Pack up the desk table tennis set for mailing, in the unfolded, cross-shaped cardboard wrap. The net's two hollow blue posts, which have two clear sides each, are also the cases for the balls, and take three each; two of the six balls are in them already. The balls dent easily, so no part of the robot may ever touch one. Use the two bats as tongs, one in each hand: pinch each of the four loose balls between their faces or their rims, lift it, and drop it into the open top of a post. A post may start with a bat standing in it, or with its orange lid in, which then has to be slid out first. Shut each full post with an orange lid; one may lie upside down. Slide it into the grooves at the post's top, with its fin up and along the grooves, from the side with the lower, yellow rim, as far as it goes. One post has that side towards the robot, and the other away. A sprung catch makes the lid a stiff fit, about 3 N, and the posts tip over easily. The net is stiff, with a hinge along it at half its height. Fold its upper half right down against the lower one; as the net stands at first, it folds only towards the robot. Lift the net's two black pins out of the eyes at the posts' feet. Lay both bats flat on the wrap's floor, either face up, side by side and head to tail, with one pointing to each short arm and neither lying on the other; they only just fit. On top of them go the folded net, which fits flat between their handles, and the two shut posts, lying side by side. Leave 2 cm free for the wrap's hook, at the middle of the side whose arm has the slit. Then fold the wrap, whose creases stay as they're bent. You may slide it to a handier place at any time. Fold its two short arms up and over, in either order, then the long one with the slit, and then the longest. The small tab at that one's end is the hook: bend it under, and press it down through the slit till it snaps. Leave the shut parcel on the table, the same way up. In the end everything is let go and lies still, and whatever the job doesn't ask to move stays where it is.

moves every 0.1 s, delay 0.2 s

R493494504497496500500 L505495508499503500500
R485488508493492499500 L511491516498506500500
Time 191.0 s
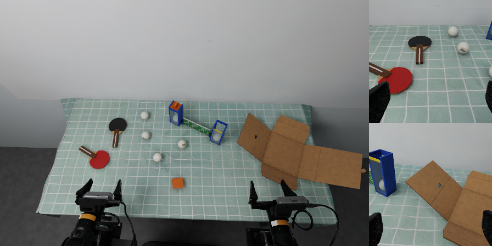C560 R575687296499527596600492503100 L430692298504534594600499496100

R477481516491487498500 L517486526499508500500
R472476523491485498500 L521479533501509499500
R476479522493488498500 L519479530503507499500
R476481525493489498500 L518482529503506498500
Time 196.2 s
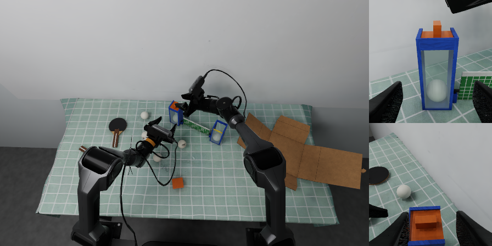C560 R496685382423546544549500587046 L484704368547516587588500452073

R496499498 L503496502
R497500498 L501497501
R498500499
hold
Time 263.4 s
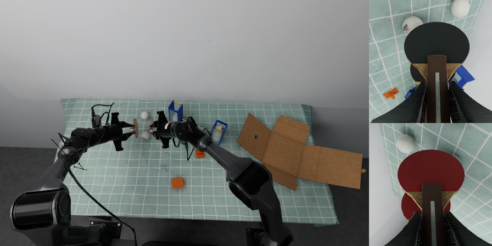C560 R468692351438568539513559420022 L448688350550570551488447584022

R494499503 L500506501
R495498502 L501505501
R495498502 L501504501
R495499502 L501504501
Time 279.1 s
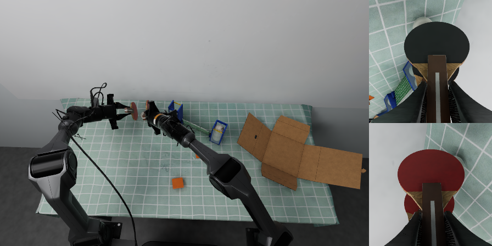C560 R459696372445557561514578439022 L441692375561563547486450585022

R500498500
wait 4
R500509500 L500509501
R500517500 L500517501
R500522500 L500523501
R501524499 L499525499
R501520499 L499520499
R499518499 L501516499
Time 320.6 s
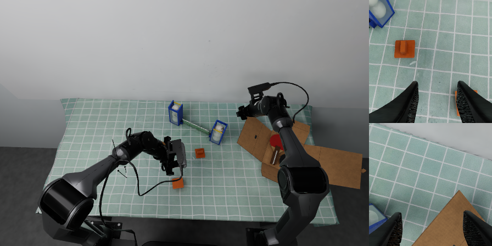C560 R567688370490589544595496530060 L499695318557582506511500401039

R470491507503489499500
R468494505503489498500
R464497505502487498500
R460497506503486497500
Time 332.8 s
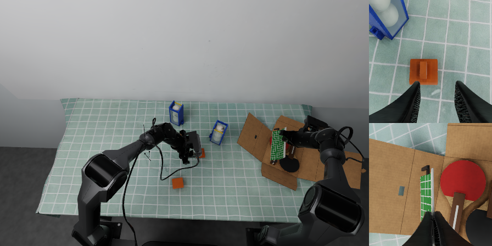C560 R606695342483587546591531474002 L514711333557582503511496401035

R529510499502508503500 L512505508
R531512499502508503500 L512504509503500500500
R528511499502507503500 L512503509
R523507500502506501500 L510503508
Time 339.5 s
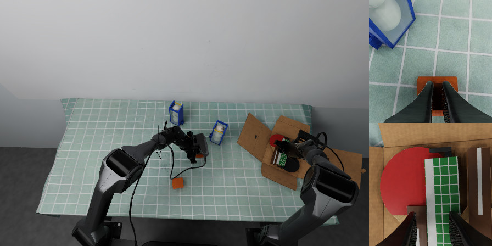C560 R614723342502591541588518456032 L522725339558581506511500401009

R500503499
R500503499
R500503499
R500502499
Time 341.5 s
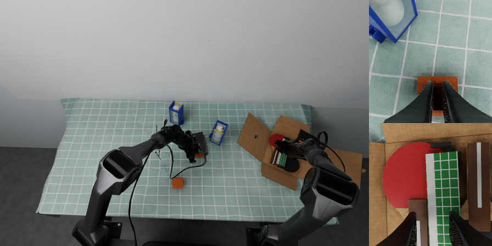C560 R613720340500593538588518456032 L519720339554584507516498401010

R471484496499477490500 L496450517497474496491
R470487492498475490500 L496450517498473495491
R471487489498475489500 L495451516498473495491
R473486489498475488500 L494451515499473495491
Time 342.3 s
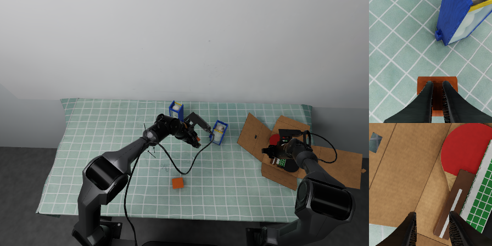C560 R598716334501595531600500499032 L513700347543586529566492425010

R476485489499477487500 L492453510501474492491
R476485490499477487500 L492454509501474492491
R476486491499477487500 L491454509502474492491
R476486491499478487500 L491455508502474491491
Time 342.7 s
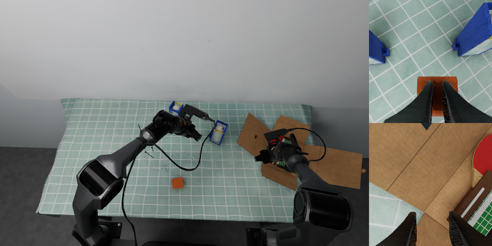C560 R589714330505596527596487526032 L509691351535585539584490447010

R476487492499478488500 L492459507503477492491
R476487493499478488500 L494462506503480492491
R476488494500478488500 L498469503503488494491
R475488495500478487500 L501475502503494495491
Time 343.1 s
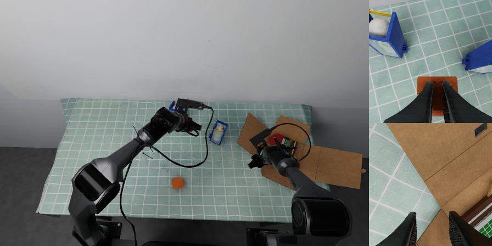C560 R581713326511596525583477551032 L505683353526584548595487471010

R476488496500478487500 L503479501503497495491
R476488497500479487500 L504480501503499495491
R477489498500479488540 L505480500503499495491
R477489499501479488540 L505480500503499496491
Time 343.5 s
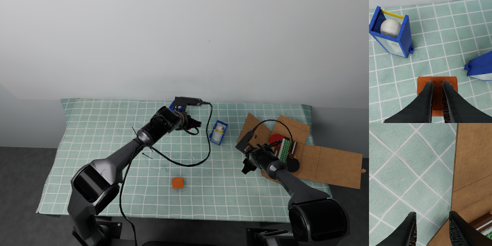C560 R573713324517595525564470571032 L504681354523584550597486478010

R477490501501479487533 L505483500503499496491
R477490502501479487513 L503489500502500497491
R478491503501479486500 L501496500
R479491504501480486500
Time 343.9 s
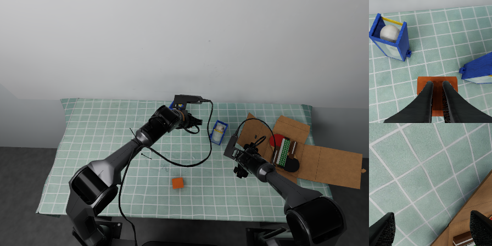C560 R565712323522593529539465585076 L505677354525582552596483479010

R479491505502479485500
R479491506502479485500
R479490508503479485500
R480490509503480485500
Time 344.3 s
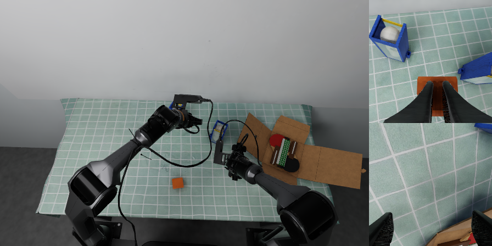C560 R558713323528590533512463592078 L505676354526581552596483479010

R481490511503480485500
R481490512503480484500
R482489513504480484500
R482489514505480484500
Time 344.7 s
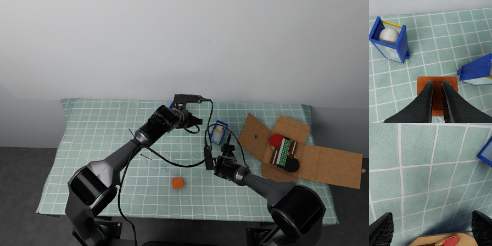C560 R551713325534585540485464592078 L506676354526581553596483479010

R483488516505481483500
R483488518505481483500
R484488519505482483500
R485487520506482483500
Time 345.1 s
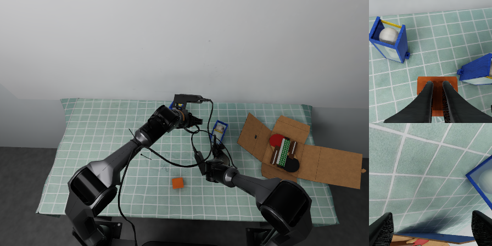C560 R546713328538579548458468585078 L506676354526581553596483479010

R486487521506482482500
R486487522507482482500
R486486523507482481500
R486486523507483482500
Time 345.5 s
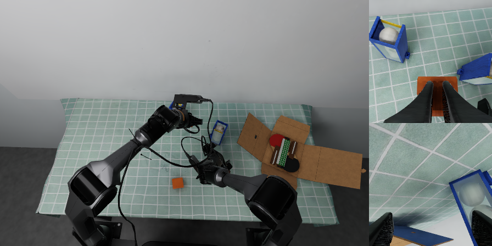C560 R542714333541571558436477574078 L506676354526581553596483479010

R489486519506488487500
R491485517506490490500
R492485515506492491500
R491486515506492491500
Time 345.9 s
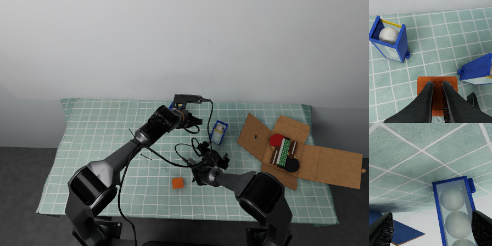C560 R539714339541562566421488560078 L506676354526581553596483479010

R491486514505493491500
R493486511505495494500
R493485511505495494500
R493485511506495494500
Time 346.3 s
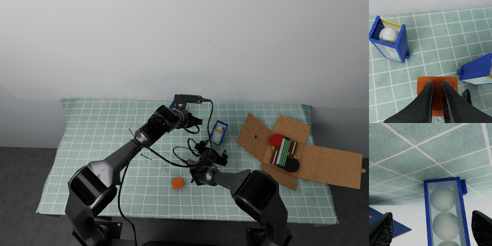C560 R537714342541558571415495553078 L506676354526581553596483479010

R492485512506494493500
R493485510505495495500
R495485508505497498500
R496485506505499499500
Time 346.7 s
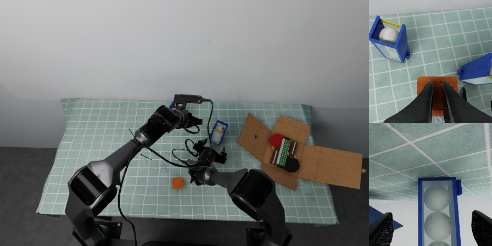C560 R536714344541555573412500548078 L506676354526581553596483479010

R497485505505500500500
R497486505504500500500
R497485505504500500500
R497487504504500500500
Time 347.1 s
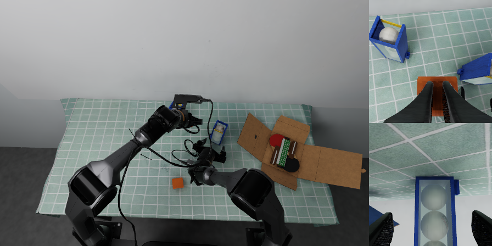C560 R536714344540554574411502546078 L506676354526581553596483479010

R498489503503500501500
R499492502
R499495501
R500498500
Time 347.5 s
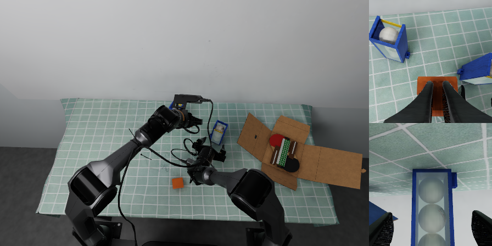C560 R535712345540551576411501546078 L506676354526581553596483479010

hold
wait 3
R505504509
R508508516
R508509515
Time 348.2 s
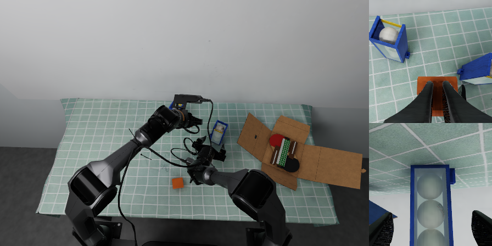C560 R535711346540551576411500546078 L506676354526581553596483479010

R507513515
R505515513
R505515513
R504513509
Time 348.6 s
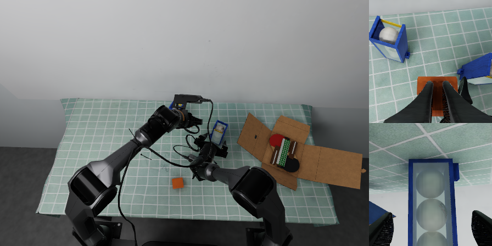C560 R537711350540550577411500546078 L506676354526581553596483479010

R503512508
R503512507
R503513507
R503513507
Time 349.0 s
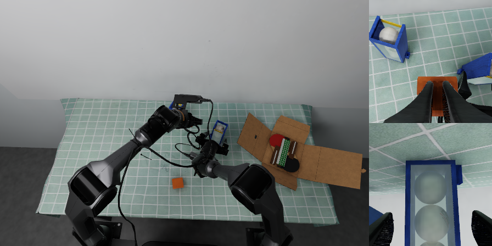C560 R539713353540550577411500546078 L506676354526581553596483479010

R503513508
R502511506
R502510503
R501509501
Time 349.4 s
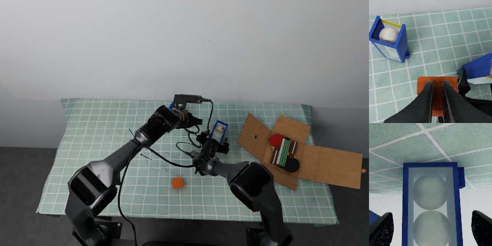C560 R540714355540550577411500546078 L506676354526581553596483479010

R500509500
R500509500
R501509500499500500460
R501507500499500500460
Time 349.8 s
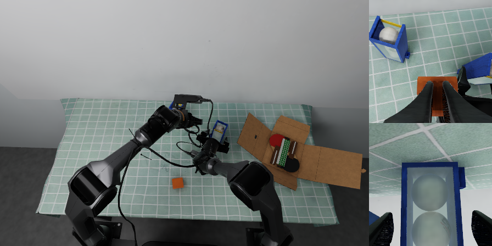C560 R540715356540550577411500546078 L506676354526581553596483479010

R500504500500500500460
R500502500499500500460
R500502499499500500460
R500502499499500500460
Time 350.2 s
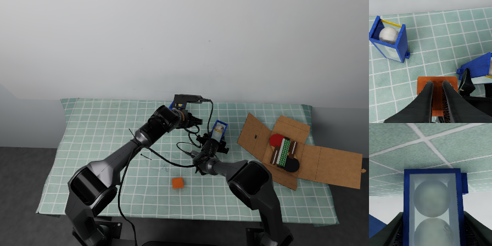C560 R540716356540550577411500546052 L506676354526581552596483479010

R500502499
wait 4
R499492499 L511501495500503501491
R499483499499499499490 L523501490500506501491
R492480499497497494490 L534502485500509500491
R486478499497495490490 L540503482500511501491
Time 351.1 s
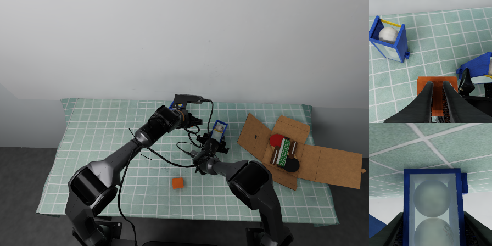C560 R540716356540551576411500546052 L507676353527581552596483478010

R487479500499496491490 L529503486499508501491
R487479500500497492490 L525505489499507501491
R491480501501498492490 L522506491499506500491
R492480501501498492490 L522507492500506500491
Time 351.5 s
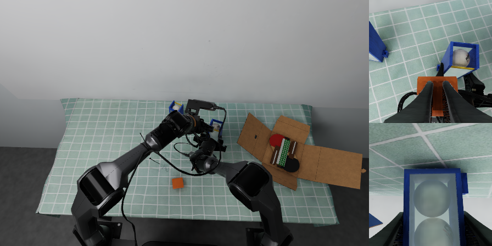C560 R537714355539553575409510541052 L518677348532581549593483467010

R496484501502499493490 L516504494500504500491
R499486500502500495490 L513506498
R501488501503501497490 L510507502
R501488501503501498490 L509508504
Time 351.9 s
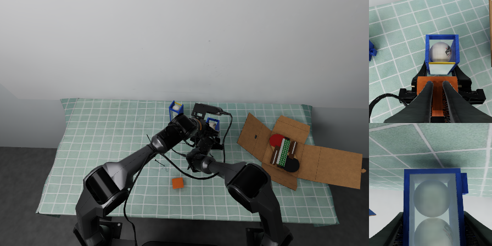C560 R534712356540553575409516538052 L522680345534582547591484463010

R501488501504501498490 L507506503
R501488501504501498490 L506505503
R501489501503501499490 L506505503
R500491502 L506507503
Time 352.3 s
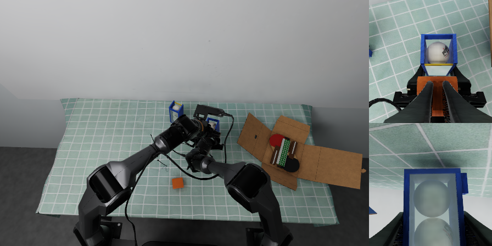C560 R534712355541552575409517538052 L524682346534582547591483462010

R500493502 L505508503
R499495501 L505507503
R500496501 L503505502
R500497501 L502504501
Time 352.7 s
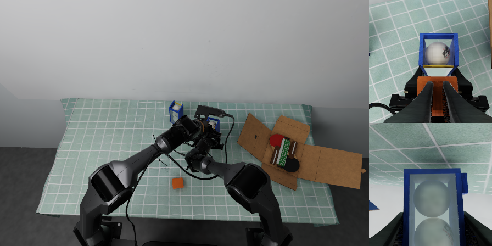C560 R534710356542551575410517539052 L525684347535581547591483462010

L502503501
L502503500
L502503500
L501503500
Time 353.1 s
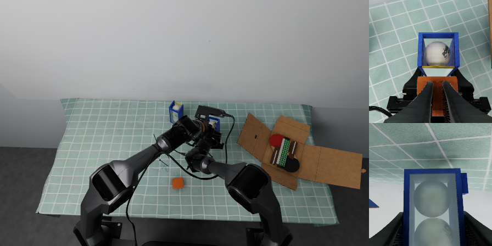C560 R534709356542550576410517539052 L525684347535581547591483462010

L501502500
hold
hold
hold
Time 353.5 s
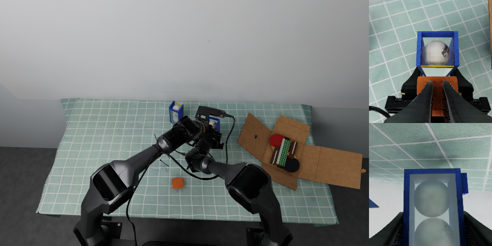C560 R534709356542550576410517539052 L526685347535581547591483462010

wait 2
L501501503500501501491
L503502505499502501491
L504502507498502501491
L502500506
L500499502
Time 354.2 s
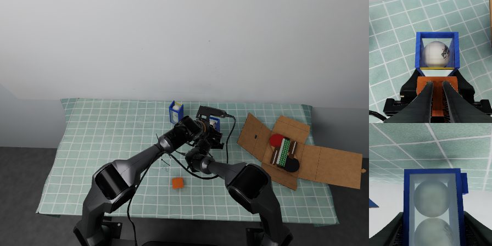C560 R534709356542550576410517539052 L527686348535582546591483461010

L498498502
L497497502
L497497502
L497498502
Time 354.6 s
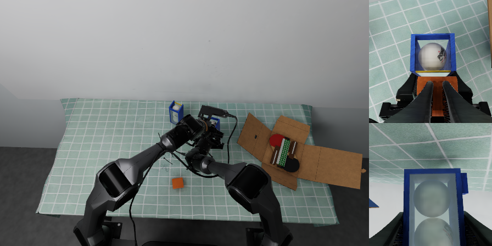C560 R534709356542550576410517539052 L528687348535582545590484460010

L498498501
hold
hold
hold
